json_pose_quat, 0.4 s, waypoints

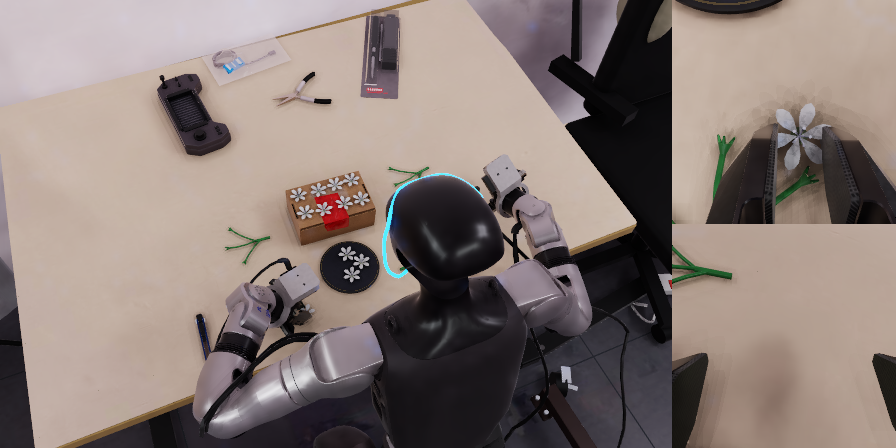R 336 -288 43, 91 13 -40, 22 -95 20, 82. L 205 128 11, 11 -57 -82, -98 -19 0, 22. Camera -301 267 1070, 52 -20 -83, -36 -93 0
{"right": {"position": [0.336, -0.288, 0.043], "rotation": [0.024, 0.824, 0.151, 0.546], "gripper": 0.082}, "left": {"position": [0.205, 0.128, 0.011], "rotation": [0.194, 0.735, -0.607, 0.233], "gripper": 0.022}}

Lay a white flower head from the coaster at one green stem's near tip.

{"right": {"position": [0.336, -0.288, 0.044]}, "left": {"position": [0.199, 0.132, 0.038], "rotation": [0.199, 0.718, -0.628, 0.223], "gripper": 0.011}}
